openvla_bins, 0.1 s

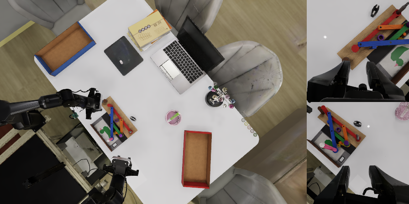R -145 282 880, 3 -40 92, 98 19 5, 35. L -290 18 977, 40 16 90, -11 99 -12, 29. Camera 1063, 0 -9 -100

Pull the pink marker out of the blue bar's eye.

128 128 128 128 128 128 101 128 128 128 128 128 128 78
